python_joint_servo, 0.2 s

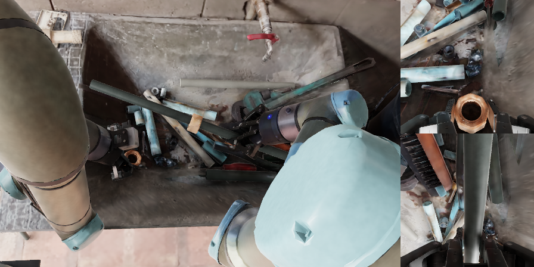R joints 56 -96 153 -139 -59 -105, 346 -207 160, 18 49 -85, -94 34 0, 23. L joints 40 -52 149 -210 -101 212, 328 40 53, 10 -42 -90, -99 -12 -6, 46. Camera 6 -3 989, 38 -13 -91, -5 -99 12
right.servo_j([0.979, -1.672, 2.666, -2.432, -1.038, -1.839])
right.gripper.move(0.023)
left.servo_j([0.698, -0.915, 2.592, -3.661, -1.760, 3.705])
left.gripper.move(0.046)

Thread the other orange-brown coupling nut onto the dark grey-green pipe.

right.gripper.move(0.000)
left.servo_j([0.700, -0.924, 2.593, -3.653, -1.760, 3.705])
left.gripper.move(0.006)
